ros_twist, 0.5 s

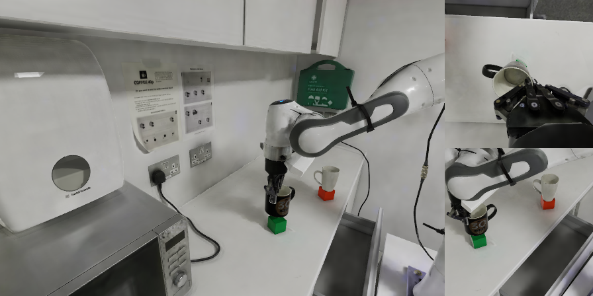R 510 177 145, 0 0 -100, -8 100 0, 5. Camera 238 785 585, 60 -72 -35, -77 -63 -1

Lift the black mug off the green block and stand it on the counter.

twist: {linear: {x: 0.089, y: -0.074, z: -0.004}, angular: {x: 0.00, y: -0.01, z: 0.96}}
gripper: {position: 0.000}
